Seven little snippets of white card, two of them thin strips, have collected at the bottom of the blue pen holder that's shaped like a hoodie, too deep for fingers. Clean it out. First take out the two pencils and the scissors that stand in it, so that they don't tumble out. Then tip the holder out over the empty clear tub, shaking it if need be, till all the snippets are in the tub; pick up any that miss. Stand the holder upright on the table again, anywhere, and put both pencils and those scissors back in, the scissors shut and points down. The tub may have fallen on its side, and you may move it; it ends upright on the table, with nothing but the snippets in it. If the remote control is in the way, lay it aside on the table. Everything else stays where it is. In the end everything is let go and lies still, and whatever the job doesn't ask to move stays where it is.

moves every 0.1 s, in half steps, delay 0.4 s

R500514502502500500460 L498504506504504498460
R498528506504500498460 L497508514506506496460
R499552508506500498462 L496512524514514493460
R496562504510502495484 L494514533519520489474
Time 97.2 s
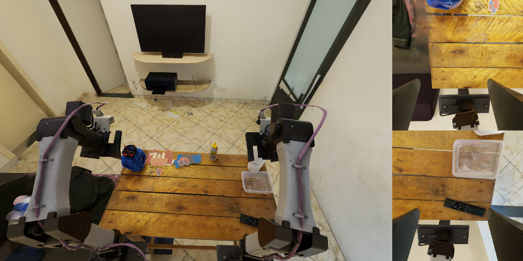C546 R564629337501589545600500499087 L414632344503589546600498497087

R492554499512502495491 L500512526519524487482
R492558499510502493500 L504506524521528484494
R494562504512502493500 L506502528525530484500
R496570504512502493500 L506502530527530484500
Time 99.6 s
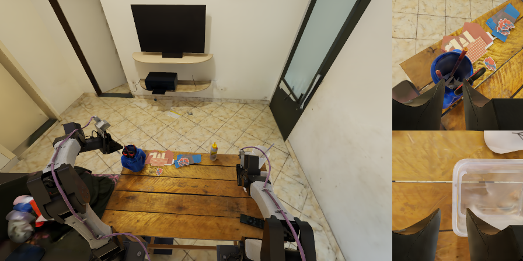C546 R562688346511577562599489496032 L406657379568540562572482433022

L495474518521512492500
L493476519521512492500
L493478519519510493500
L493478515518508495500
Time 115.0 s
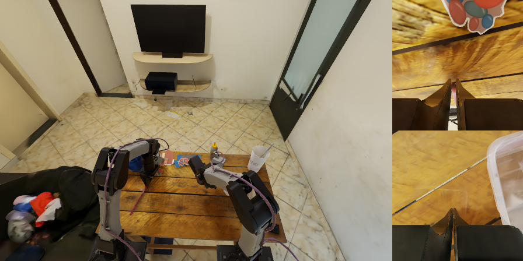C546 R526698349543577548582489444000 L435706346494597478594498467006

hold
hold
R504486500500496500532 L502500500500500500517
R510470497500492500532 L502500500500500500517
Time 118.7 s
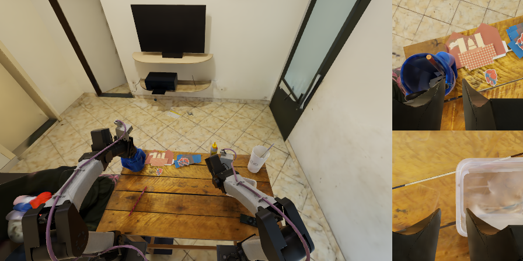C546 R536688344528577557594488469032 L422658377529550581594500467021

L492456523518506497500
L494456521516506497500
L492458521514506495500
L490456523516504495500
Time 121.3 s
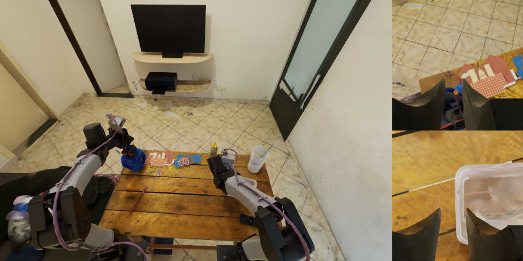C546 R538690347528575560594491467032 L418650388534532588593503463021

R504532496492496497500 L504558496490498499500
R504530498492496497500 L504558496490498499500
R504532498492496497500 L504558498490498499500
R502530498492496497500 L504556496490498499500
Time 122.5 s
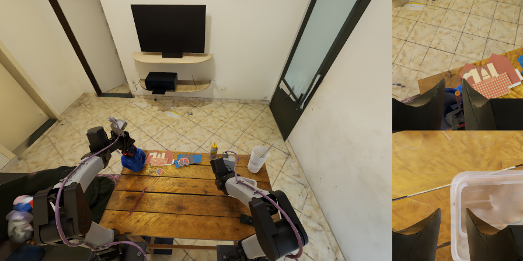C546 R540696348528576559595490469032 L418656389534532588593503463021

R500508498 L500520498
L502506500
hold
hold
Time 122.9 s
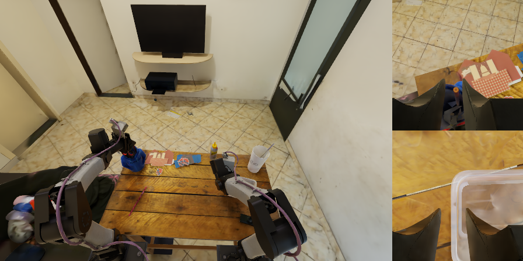C546 R540698348527577558595489470032 L418661388534535587593501463021

hold
hold
R500500500500500500468 L502500498500500500478
R500500500500500500468 L500500498500500500478
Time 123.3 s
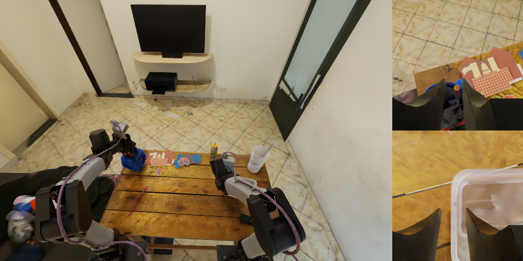C546 R540698348527577557595488471032 L418661388533536587593501464021

R500494500500500500486 L498494500500500500492
R498488500 L496488500500500500495
R488480501500506502500 L486464501500500502495
R478470504502512502500 L476442502500500502495
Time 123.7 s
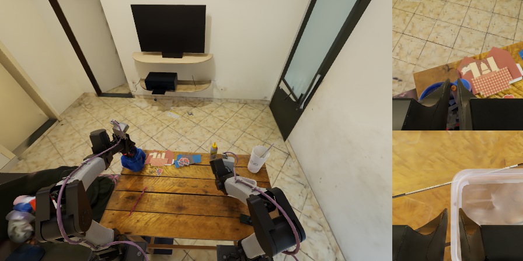C546 R540698347527577557595488471002 L418662388534536587593500464006

R459470511506522504499 L474412504
R444470522510528503499 L469382508512502503495
R444472526512532503499 L471372512518502505495
R450478524514534503499 L479366510521504506495
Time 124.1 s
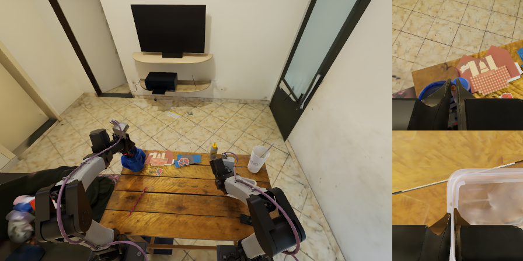C546 R541698345529579553594485470002 L418662387534541585593497464006

R452480526516534503499 L486364505519504507495
R452484524516534503499 L488360505521506506495
R462488523518526503499 L490366505521504506495
R474490522518520503499 L490384503518504505495
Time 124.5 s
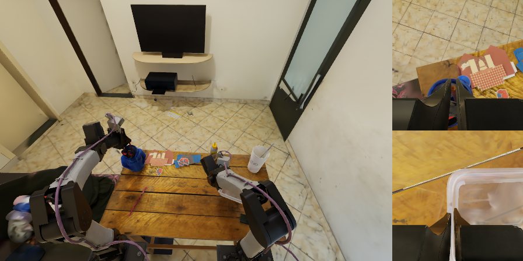C546 R532697346536581547590484459002 L415650387533543584594495466006

R483492517514514501499 L492402503516504505495
R485490517512510499499 L492416503514504505495
R485490515510506499499 L492430503512504503495
R487490513508504499499 L490442503510504503495
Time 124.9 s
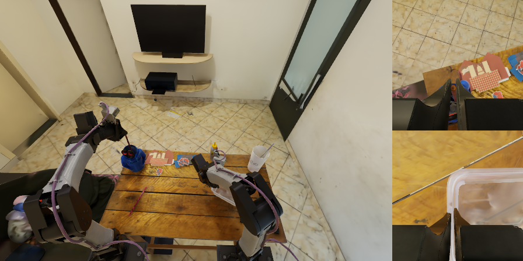C546 R527698347540580545585485449002 L414637387533541585594497465006

R487492511508502499499 L490450505510504503495
R487492509506502500499 L490450505510504503495
R489494509506502500499 L490450503510504503495
R489496509506502500499 L490448503510504503495
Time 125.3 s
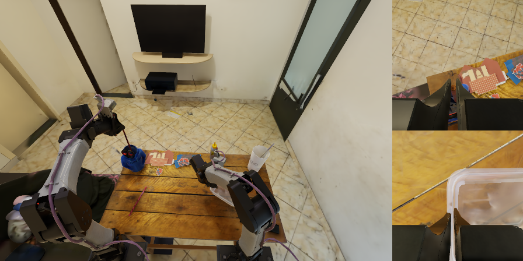C546 R527698348542579545583486446002 L415629387533540586594498465006

R489496509 L490450503510504503495
R488496507 L490458503510504503495
R488496507 L492464503510502503495
R486496507 L492468503510502503495
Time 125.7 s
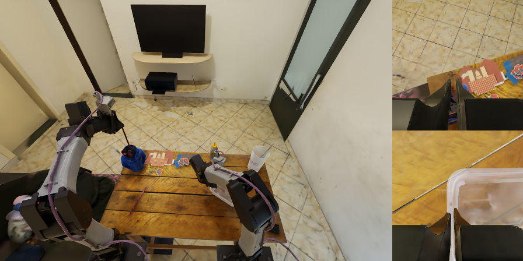C546 R527698348543578545582486445002 L415626387533540586594497465006

R486496507 L492468503510502503495
R488496507 L492468503508502503495
R492496505 L492470503508502503495
R494496502 L492474501508502503495
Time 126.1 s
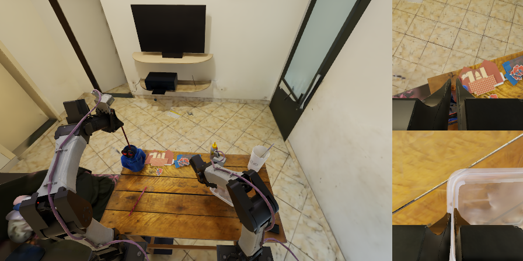C546 R527698348544578545582486445002 L415625388533539586593498465006

R496496502 L494486500506502502495
R496496502 L498490500
R498498502 L500492500
L500494500
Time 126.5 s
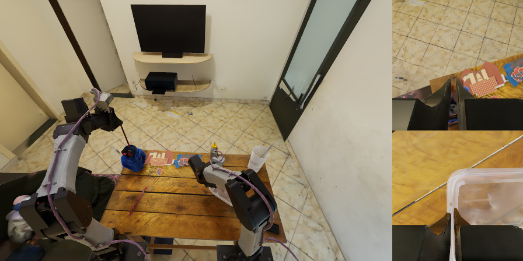C546 R526698349544577546582487444002 L414622388533538587594499465006

L500494500
L500496500
hold
hold
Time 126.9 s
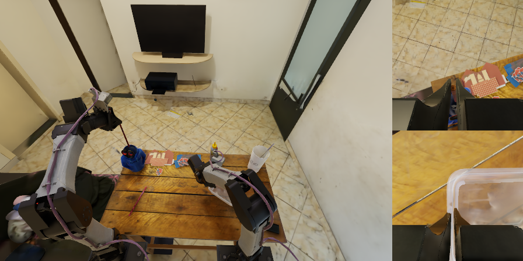C546 R525698349543577546582488444002 L414622388534537587593500464006

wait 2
R502500500500498500531 L514502499498500500495
R500500500500498500531 L528506498
R500500500500498500521 L554514498496500502495
L578524496494498502495
L579534490490496501495
R500494498 L575542486486492501495
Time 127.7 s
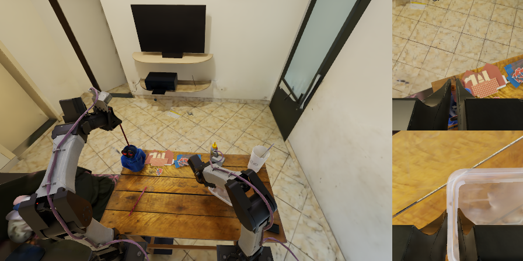C546 R525698349543577546582488444031 L414621388534536587593500463006

R500490496 L571546487486490501495
R500484496 L577548488486490501495
R498470494 L573556478480488503495
R496454494504498502500 L566560473476488504495
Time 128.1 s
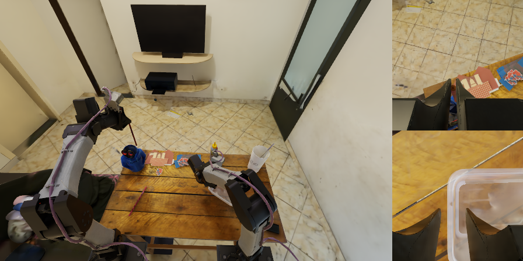C546 R525698349543577547582488445032 L429623389537537585591502460006

R490446499508496503500 L554560470476488506495
R494442502514490505500 L545570460471488508495
R502446504516484505500 L541580453465488513495
R510456501516480503500 L537580453467488513495
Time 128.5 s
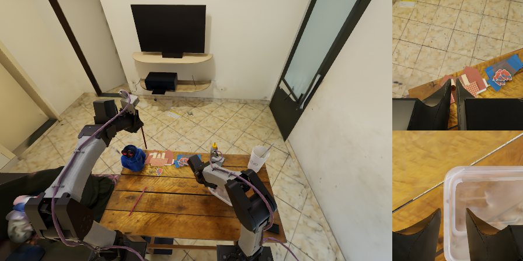C546 R525697348544578545582485446032 L441628387536543583591502459006

R521472492512476497500 L537580453467488515495
R527484490510472495500 L536588451463488515495
R529488490510472495500 L535590453461490515495
R533486489510470495500 L535592457461490515495
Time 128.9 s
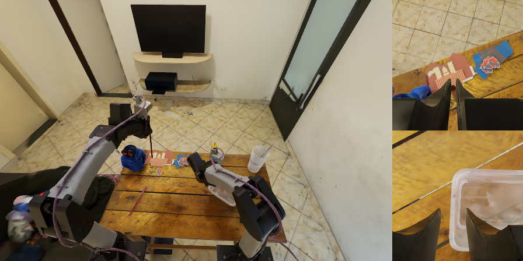C546 R523689350537575555587494450032 L450635381534555576591500459006

R535486491510470495500 L537588457463490517495
R533490489508470493500 L537574459467490517495
R531492490508468493500 L539568457469490516495
R529494490510466495500 L539566459469490516495
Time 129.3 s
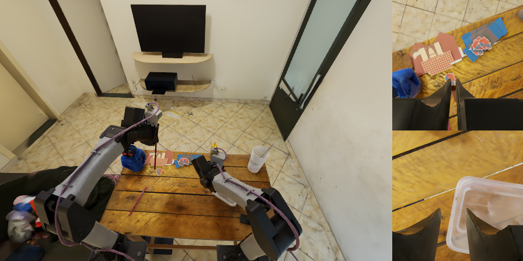C546 R525686350527569568593500463032 L457645373530570565592499460006

R527494490510468495500 L539562461471490514495
R523494490510466495500 L539564461471490516495
R519494491510466495500 L541564457469490516495
R519496491510466497500 L539562457471490516495
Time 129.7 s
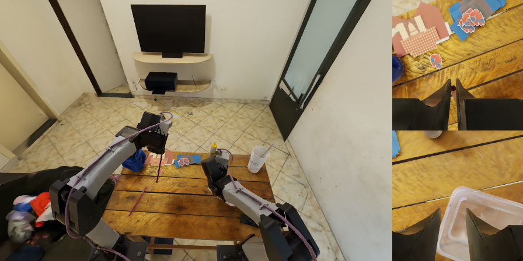C546 R529682351516562577597503477032 L464656365524583551592498460006

R515496491510464497500 L541564457471492516495
R515496491512462497500 L541564455469492518495
R511498491512464499500 L541562457471492518495
R509496491512462499500 L541564455471492518495
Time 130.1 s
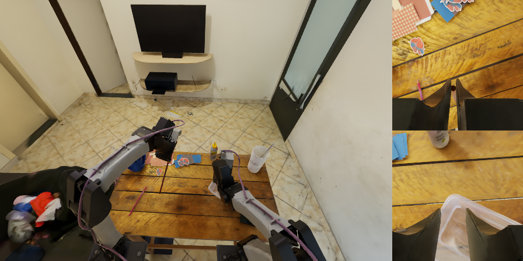C546 R532679351504554584600504492032 L472665358518591536592497461006

R507496489512460499500 L542564451469492518495
R503496490512462499500 L541562453471494516495
R501494490514460501500 L544564451469494516495
R501494490514458501500 L544564447467494517495
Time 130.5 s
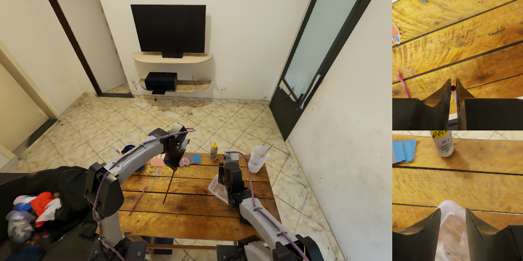C546 R537677352493547588600504506032 L479674351511597521592498462006

R501496486514460501500 L546562446469494514495
R495494486514458501500 L548564442467496515495
R495496484514458501500 L548564440467496515495
R495498484512462503500 L546562442469496514495
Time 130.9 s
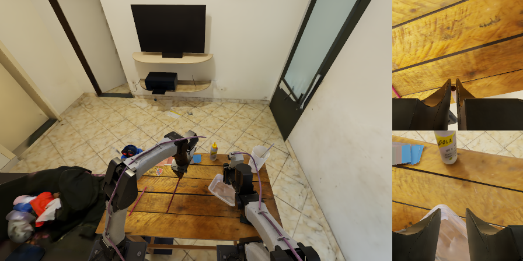C546 R540675353479539590598503521032 L485683345503600506593499463006

R491508483506468504500 L538560447471496514495
R489514483502474504500 L531554456477496512495
R489514483500480502500 L523550462481496511495
R493514484500484502500 L515542465483496511495
